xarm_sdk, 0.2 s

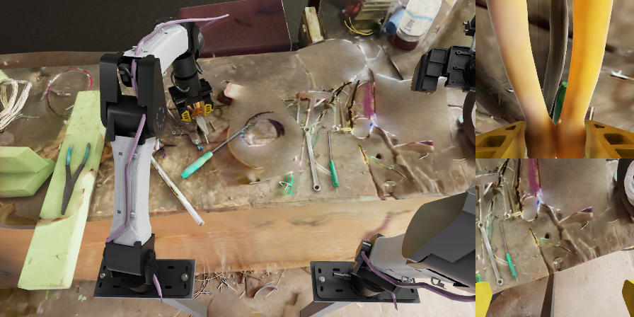R 257 -342 300, 43 -11 -90, -25 -97 0, 94. L 424 153 36, -16 -5 -99, 40 -91 -2, 39. Camera -120 -2 710, 51 5 -86, 2 -100 -4
right.set_servo_cartesian([256.6, -341.9, 300.3, 179.7, -26.2, -14.3])
right.set_gripper_position(846)
left.set_servo_cartesian([424.2, 153.4, 36.5, -179.1, 9.4, 24.0])
left.set_gripper_position(353)

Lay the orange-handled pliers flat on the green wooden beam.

right.set_servo_cartesian([256.5, -341.9, 300.6, 179.7, -26.2, -14.2])
right.set_gripper_position(850)
left.set_servo_cartesian([427.6, 152.6, 73.5, -180.1, 8.5, 23.8])
left.set_gripper_position(0)
